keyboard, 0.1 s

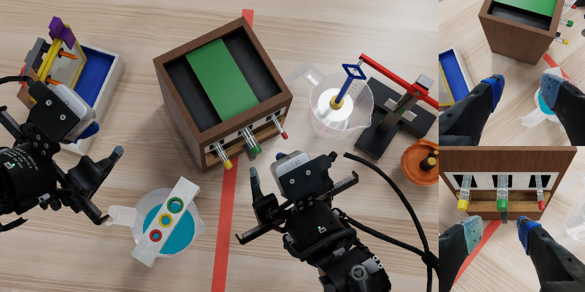R 63 688 180, -41 49 77, 88 -1 47, 32. L -130 588 183, 53 67 51, 70 -1 -71, 35. Camera 818, 0 96 29, 100 0 0

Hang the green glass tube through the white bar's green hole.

R> a1 f3 w4 x1
